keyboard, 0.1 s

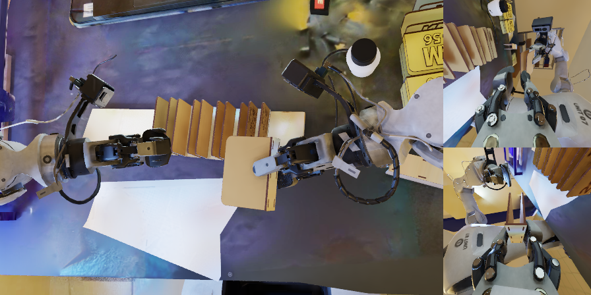R -109 644 57, -94 27 -19, 27 96 5, 29. L -266 648 96, 96 26 13, 27 -96 -10, 12. Camera 859, -26 96 13, 97 26 0

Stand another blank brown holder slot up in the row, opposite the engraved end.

R> a13 r8 w7 e1 j5 x29 L> d5 r6 s4 k1 e1 l5
